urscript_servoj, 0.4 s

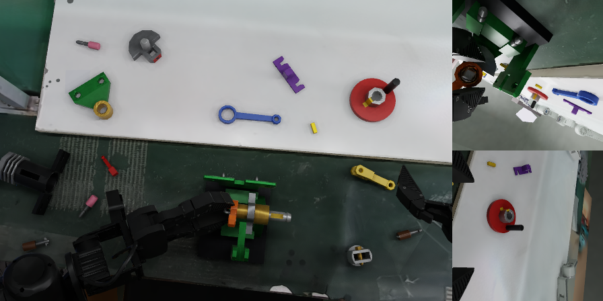R joints 29 -11 -34 -156 -6 69 43, 369 -335 116, 77 23 -60, 29 -96 0, 108. L joints 24 65 -33 -136 142 4 -1, 251 15 76, 39 -89 -24, 52 0 85, 37. Camera 203 9 893, 18 2 -98, 9 -100 0
servoj([0.5012, -0.1942, -0.5984, -2.7209, -0.1043, 1.1993, 0.7477]) # right
rq_move(0) # right
servoj([0.4122, 1.1305, -0.5840, -2.3766, 2.4751, 0.0775, -0.0128]) # left
rq_move(167) # left

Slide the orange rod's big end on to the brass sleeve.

servoj([0.3962, 1.0971, -0.6020, -2.3773, 2.4592, 0.0681, 0.0152]) # left
rq_move(255) # left
